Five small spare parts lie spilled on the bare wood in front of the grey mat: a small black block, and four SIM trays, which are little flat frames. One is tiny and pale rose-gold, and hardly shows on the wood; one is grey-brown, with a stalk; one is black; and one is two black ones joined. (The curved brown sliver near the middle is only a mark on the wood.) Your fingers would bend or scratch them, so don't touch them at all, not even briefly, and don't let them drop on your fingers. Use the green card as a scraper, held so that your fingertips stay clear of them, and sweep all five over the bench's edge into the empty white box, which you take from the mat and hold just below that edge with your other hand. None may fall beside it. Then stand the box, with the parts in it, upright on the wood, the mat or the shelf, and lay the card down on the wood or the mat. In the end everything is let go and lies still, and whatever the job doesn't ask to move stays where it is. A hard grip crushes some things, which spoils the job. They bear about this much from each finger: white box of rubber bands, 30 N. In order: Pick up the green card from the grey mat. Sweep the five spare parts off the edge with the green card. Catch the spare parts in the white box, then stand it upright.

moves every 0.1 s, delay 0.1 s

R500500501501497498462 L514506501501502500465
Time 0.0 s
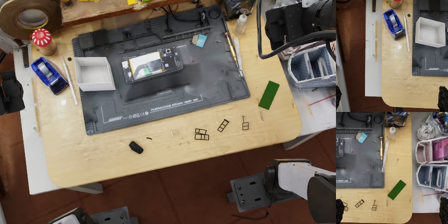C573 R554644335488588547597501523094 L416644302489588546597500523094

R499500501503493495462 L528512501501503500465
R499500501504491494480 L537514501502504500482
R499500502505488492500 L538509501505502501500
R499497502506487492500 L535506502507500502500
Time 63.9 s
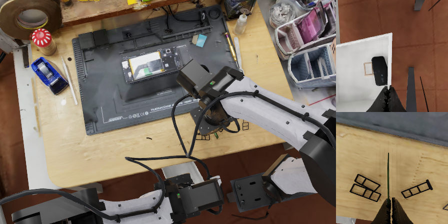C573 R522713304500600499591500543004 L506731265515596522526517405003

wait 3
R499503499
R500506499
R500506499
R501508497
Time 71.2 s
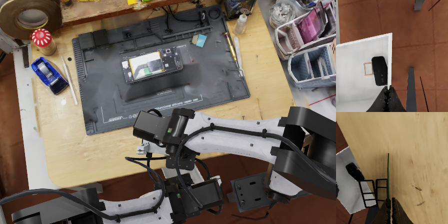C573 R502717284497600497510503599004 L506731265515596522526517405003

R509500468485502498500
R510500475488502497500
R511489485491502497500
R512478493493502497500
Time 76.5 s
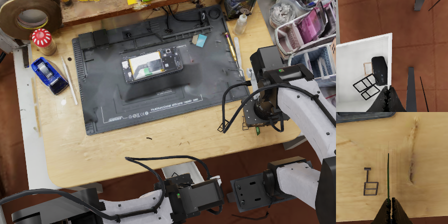C573 R551714307499600498599501512004 L506731265515596522526517405003

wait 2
R501502500
R500505499
R500505499
R499506500
R498506502
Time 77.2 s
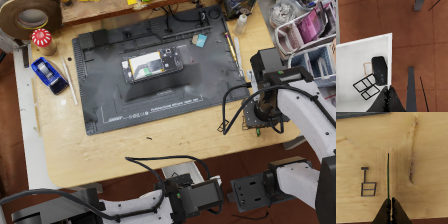C573 R551715306499600498599501512004 L506731265515596522526517405003

R499506501
R499507501
R499508501
R499507500
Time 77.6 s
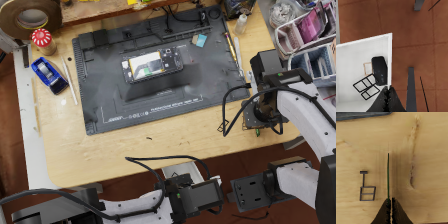C573 R551717306499600499599501512004 L506731265515596522526517405003

R499508500
R500500500
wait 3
R490500501501500500500
R480502501
R472502501
R468501501
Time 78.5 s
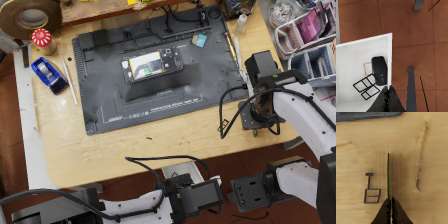C573 R549717306501600500599499515004 L506731265515596522526517405003

R465502500500504502500
R463501498499505503500
R462499497499506505500
R460498496499506506500
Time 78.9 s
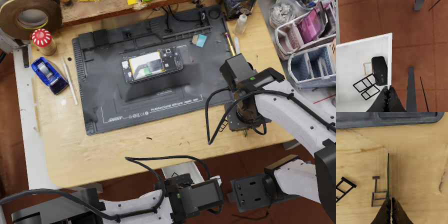C573 R541717306507600501598493517004 L506731265515596522526517405003

R459496495499506506500
R459495496499506506500
R459497496499506506500
R461495496499506506500
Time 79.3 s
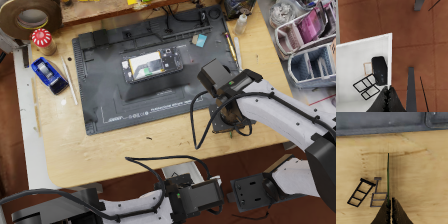C573 R532717305506600501598494517004 L506731265515596522526517405003

R462496496499503505500
R463495496499499505500
R466497496499492504500
R469499495498486504500
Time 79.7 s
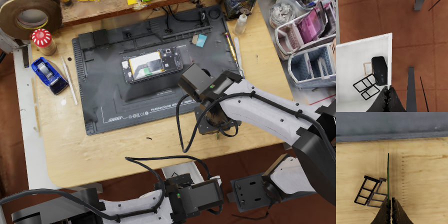C573 R522717304505600502598495521005 L506731265515596522526517405003

R471500493498481504500
R472500492498477504500
R472500489498474504500
R472501487497473503500
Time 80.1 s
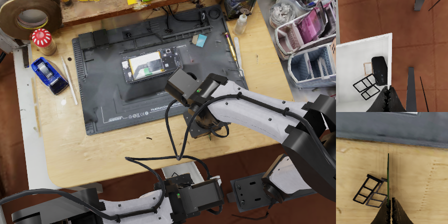C573 R517717303504600503592495539005 L506731265515596522526517405003

R473503486497473503500
R473502484496473503500
R475499482496472503500
R476501480496472503500
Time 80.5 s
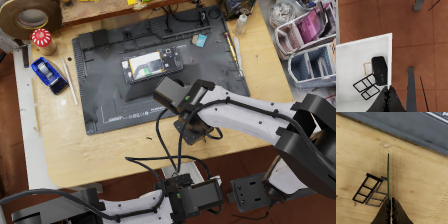C573 R511717300504600504579494562005 L506731265515596522526517405003

R477501479495472503500
R478500478495472502500
R480499478495474502500
R483498479495476502500
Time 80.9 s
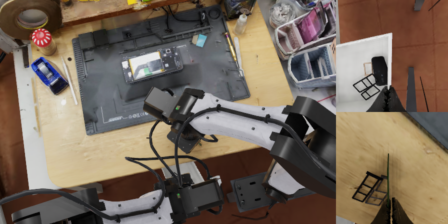C573 R507717296503600505559494580005 L506731265515596522526517405003

R485498481495480502500
R488500485496486502500
R489501486496488502500
R489501486496488502500
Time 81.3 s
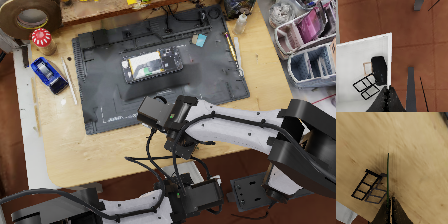C573 R505717293503600504546495589004 L506731265515596522526517405003

R489501484496486502500
R489503483495485502500
R491504484495489501500
R492504487495493501500
